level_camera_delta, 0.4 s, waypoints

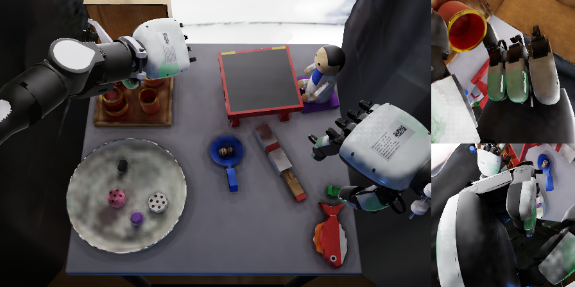R 173 573 215, -69 69 -20, 55 33 -76, 49, tips 36 107 75, 38 33 82, 11 74 12, 24 73 -4, 37 72 -19. L -116 666 452, 4 100 -9, 86 1 51, 44, tips 49 -108 61, 49 -39 65, 29 -76 1, 46 -71 -7, 57 -73 -27. Camera 702, 0 91 41, 100 0 0

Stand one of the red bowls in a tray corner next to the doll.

R500500500500500500507t500500500i500501500 L550444496501503500485t500500500
